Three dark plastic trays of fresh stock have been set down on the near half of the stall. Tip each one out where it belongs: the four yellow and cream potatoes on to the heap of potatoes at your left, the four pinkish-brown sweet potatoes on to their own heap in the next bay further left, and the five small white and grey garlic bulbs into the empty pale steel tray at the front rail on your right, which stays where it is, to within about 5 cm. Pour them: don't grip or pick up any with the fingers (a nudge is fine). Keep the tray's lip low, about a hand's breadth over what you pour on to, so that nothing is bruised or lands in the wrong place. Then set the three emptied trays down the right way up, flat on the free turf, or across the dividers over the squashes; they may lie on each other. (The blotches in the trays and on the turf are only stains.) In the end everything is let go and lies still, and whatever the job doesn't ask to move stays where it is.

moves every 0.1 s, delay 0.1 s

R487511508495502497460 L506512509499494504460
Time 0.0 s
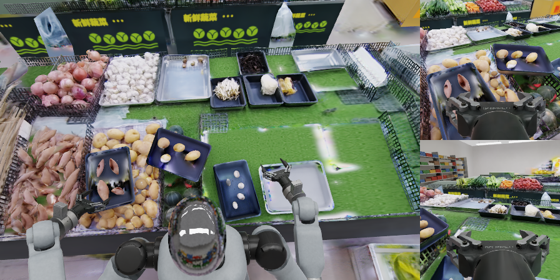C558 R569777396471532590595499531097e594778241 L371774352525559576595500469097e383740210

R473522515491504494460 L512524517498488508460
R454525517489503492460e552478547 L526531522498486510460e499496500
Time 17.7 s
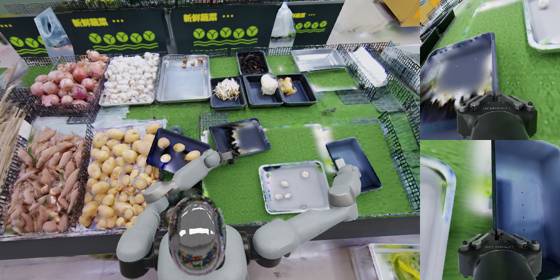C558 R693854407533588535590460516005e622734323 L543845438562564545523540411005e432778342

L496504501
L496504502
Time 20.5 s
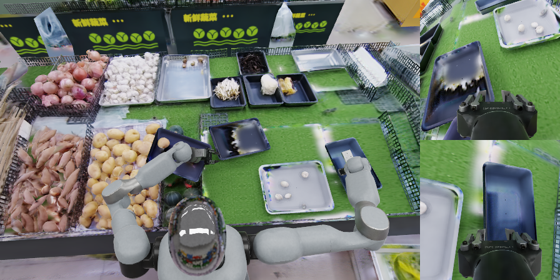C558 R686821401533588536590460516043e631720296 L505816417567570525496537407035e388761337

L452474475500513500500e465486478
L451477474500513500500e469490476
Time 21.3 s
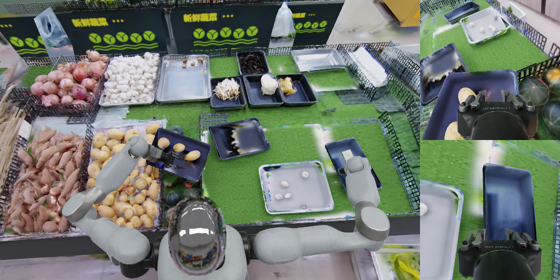C558 R686821401533588536590460516043e631720296 L457804398569572504470533410035e362749315

L460495482500505499500
L468503485500504500500
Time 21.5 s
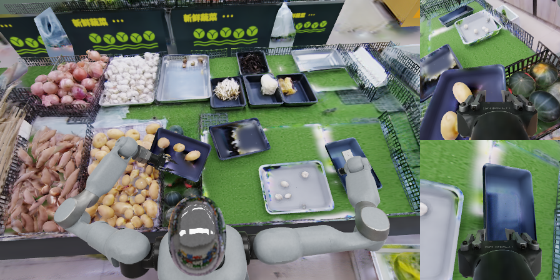C558 R686821401533588536590460516043e631720296 L446802394569572502468533411035e359746310

L484509489500504500500
L492511493
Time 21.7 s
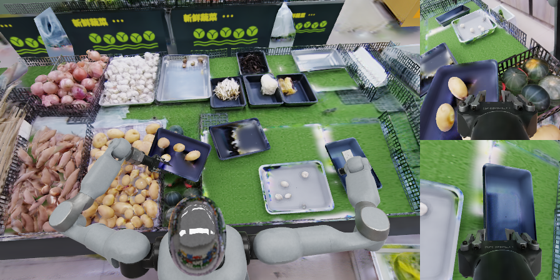C558 R686821401533588536590460516043e631720296 L441805392569572501467533412035e357745307

L503510496
L507509499
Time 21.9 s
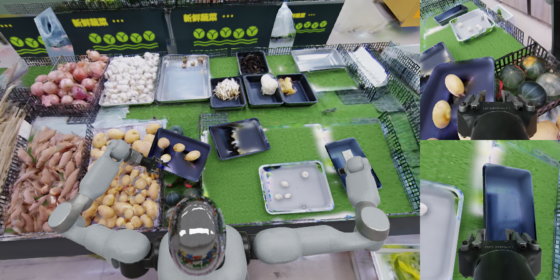C558 R686821401533588536590460516043e631720296 L440807392569572500467532411035e357746307

L508503499e501498503
L507500498e500496502
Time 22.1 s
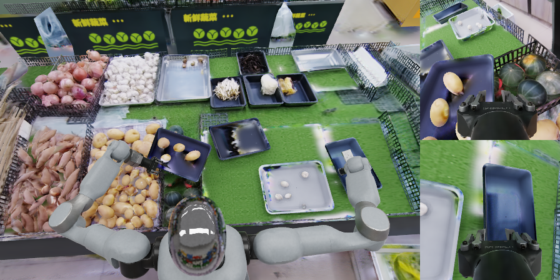C558 R686821401533588536590460516043e631720296 L441809392569572500466532411035e357745307

L506496499
L506496499
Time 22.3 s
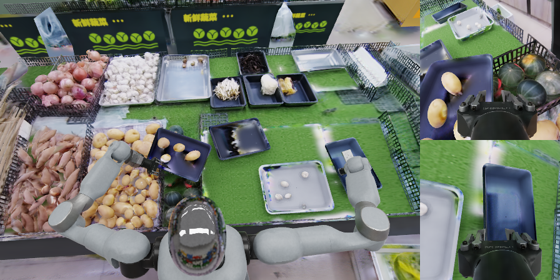C558 R686821401533588536590460516043e631720296 L441809392569572500466532411035e357745308

L506496498
L506496498
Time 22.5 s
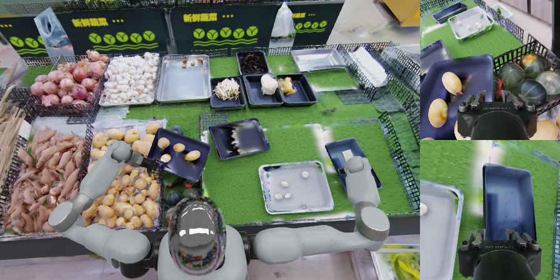C558 R686821401533588536590460516043e631720296 L441809392569572500466532412035e357745308

L505497499
L504498499
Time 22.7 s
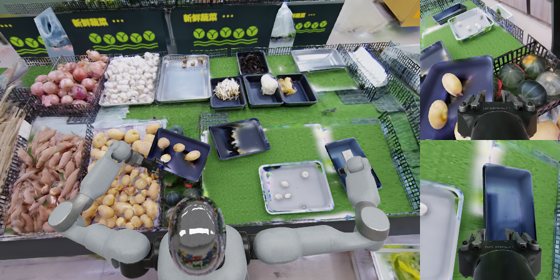C558 R686821401533588536590460516043e631720296 L442808392569572500466533412035e357745308

L503499499
hold
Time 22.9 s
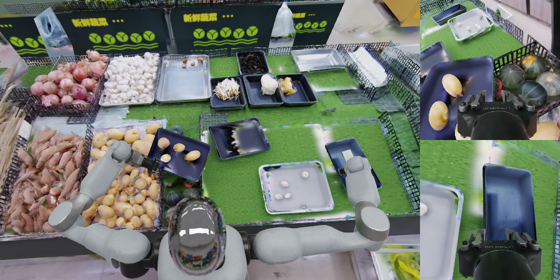C558 R686821401533588536590460516043e631720296 L442808391569572500465533412035e357745308

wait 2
L484501507503498505500
L467501514505496511500
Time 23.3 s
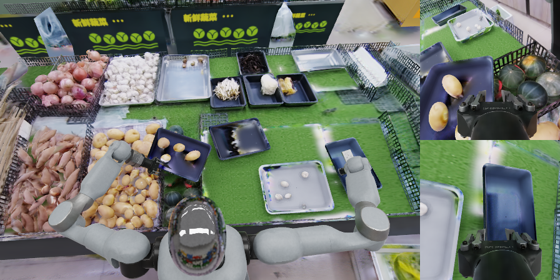C558 R686821401533588536590460516043e631720296 L441809392568574501465533413035e357744307

L463505517505495513500
L470510516504496511500
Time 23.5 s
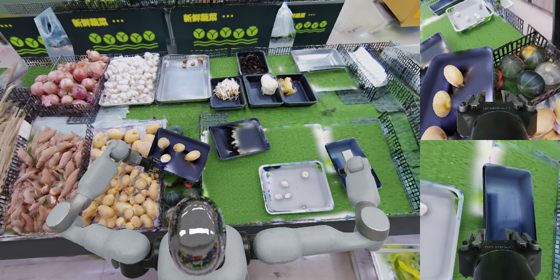C558 R686821401533588536590460516043e631720296 L432809396560580507465534413035e356743307

L488520511502497506500
L501526509
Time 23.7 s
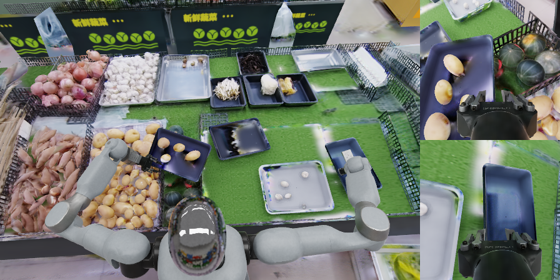C558 R686821401533588536590460516043e631720296 L429812399556582510465534413035e357743307

L508529504
L506527504
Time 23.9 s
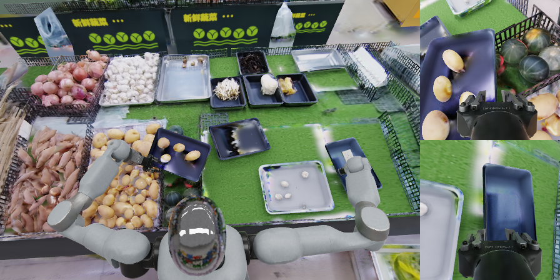C558 R686821401533588536590460516043e631720296 L432819400556582510465534413035e358745309

L503520504
L502515503
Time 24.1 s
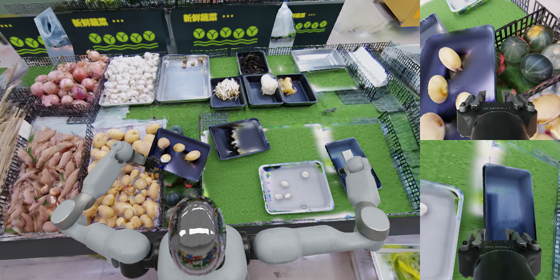C558 R686821401533588536590460516043e631720296 L433822401556582510465534412035e359747310

L500508501
L499504500
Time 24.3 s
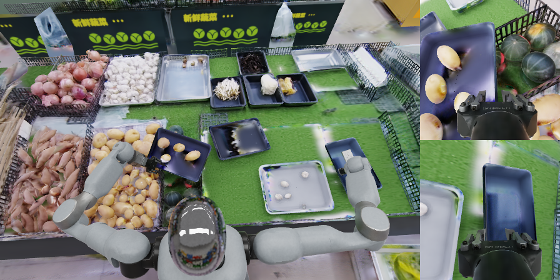C558 R686821401533588536590460516043e631720296 L433823401556582509465534412035e359747310

L498503500
L498503500
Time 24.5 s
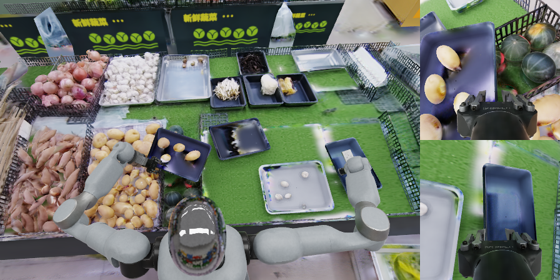C558 R686821401533588536590460516043e631720296 L433823402556583510465534412035e359747311

L498503500
L498502499
L499502499
hold
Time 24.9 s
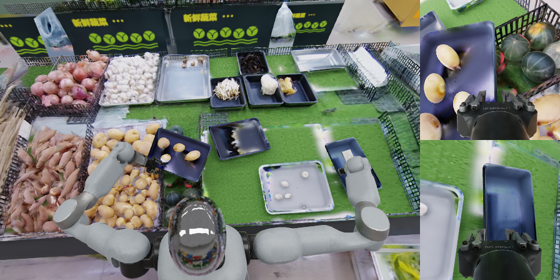C558 R686821401533588536590460516043e631720296 L433824401556583510465533412035e359747310

hold
hold
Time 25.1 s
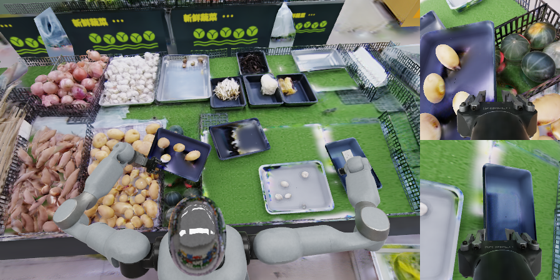C558 R686821401533588536590460516043e631720296 L433824401556583509465533412035e359747310

hold
L500501500500500500464
L500502501500500500464
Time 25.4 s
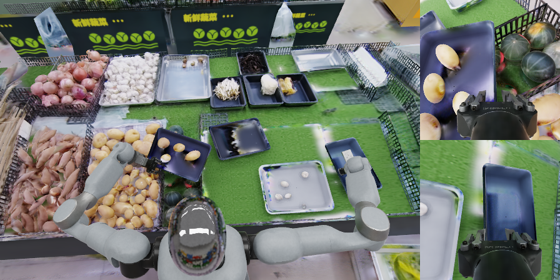C558 R686821401533588536590460516043e631720296 L433824401556583510465533412024e359747310

L501502501500500500476
L501502501500500500495
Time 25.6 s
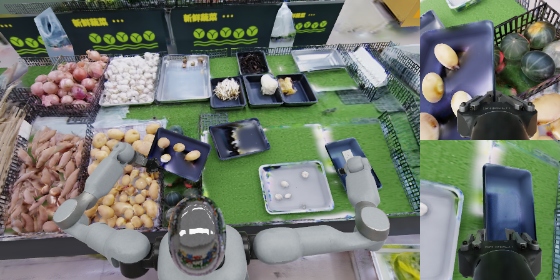C558 R686821401533588536590460516043e631720296 L432825401555583509465533412003e359747310

L502499502
L502498502
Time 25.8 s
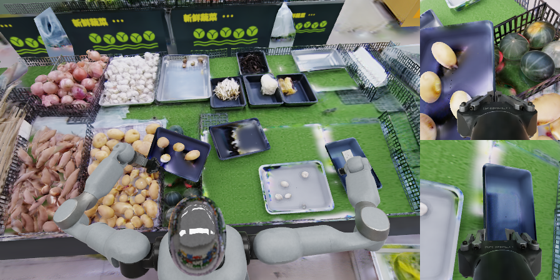C558 R686821401533588536590460516043e631720296 L432825401555583509465533412003e359747310

L502485502
L502472502
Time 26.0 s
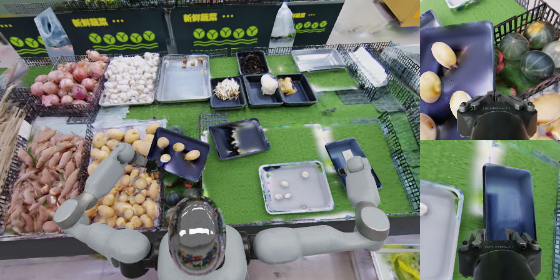C558 R686821401533588536590460516043e631720296 L432825400554583508465531412003e359747310

L502468504
L504470508503500499498
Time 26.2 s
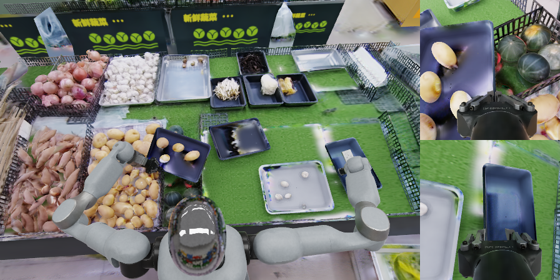C558 R686821401533588536590460516043e631720296 L432819400554584508465531412003e359746310

L503482505
L504489504
